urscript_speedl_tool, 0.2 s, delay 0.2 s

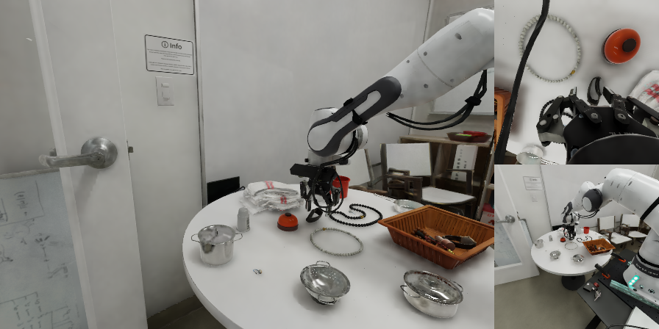R 244 363 783, 1 100 -3, -76 3 65, 61. Camera 403, 0 25 97, 100 -1 0

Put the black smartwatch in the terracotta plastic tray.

speedl(in_tool([-0.001, 0.000, 0.005, -0.01, 0.00, 0.02]), a=5)
rq_move(69)
